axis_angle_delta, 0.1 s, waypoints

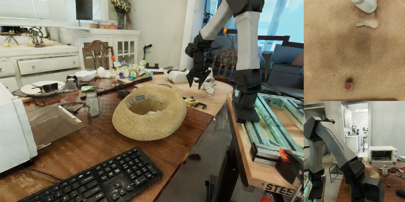R 208 -264 86, -12 -32 -94, -93 37 -1, 51. Camera 169 671 389, 27 -87 -41, -95 -32 5

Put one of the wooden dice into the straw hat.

position: 0.2 -0.5 -2.5; rotation: -0.24 0.22 0.95 1.0; gripper: 5.2
